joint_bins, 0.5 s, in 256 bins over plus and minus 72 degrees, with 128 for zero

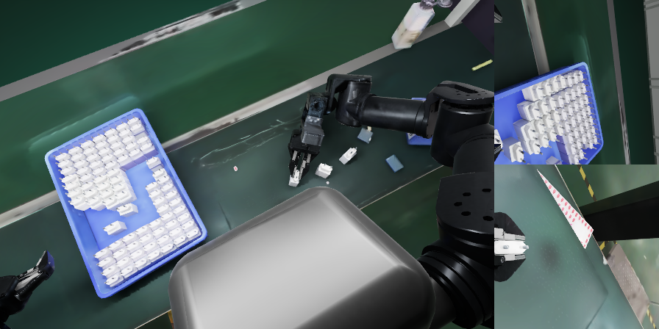R joints -39 -53 75 -74 -15 -42 83, 264 -228 66, -58 48 -65, 64 77 -1, 14. L joints 28 25 43 -139 13 64 -49, 345 433 220, 76 -23 -61, -28 -96 1, 107. Camera 129 8 841, 28 -14 -95, -46 -89 0

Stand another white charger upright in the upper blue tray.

120 110 124 88 118 159 126 0 128 128 128 128 128 128 128 255
